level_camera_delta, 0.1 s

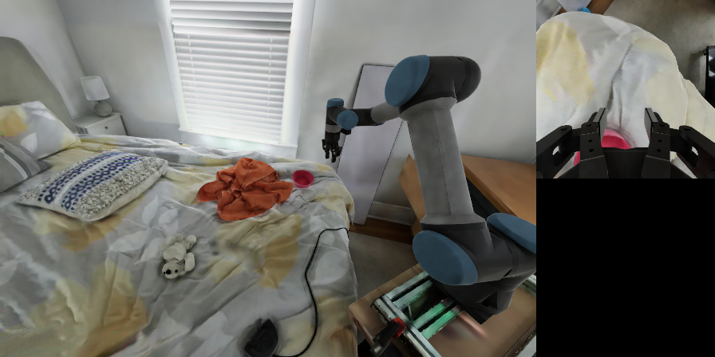R 353 543 1016, 11 99 -1, 41 -6 -91, 43. Camera 695, 2 56 83, 100 -3 0

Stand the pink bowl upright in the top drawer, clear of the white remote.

R418505508499492498500
